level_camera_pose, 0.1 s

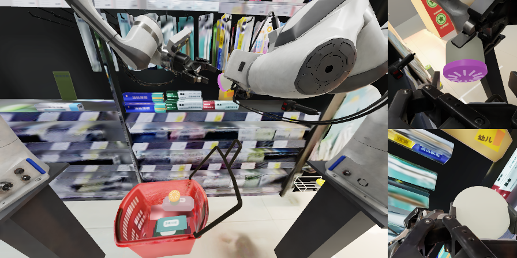R 151 60 524, -8 15 99, 43 90 -10, 60. L 75 50 547, 90 29 -33, -42 39 -82, 88. Camera 268, 1 48 88, 100 -1 0
R538515381492515599543590490060 L519513387590529467458539418088

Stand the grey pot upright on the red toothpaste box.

R538515381492515599543590490020 L529516385591527469460539417088
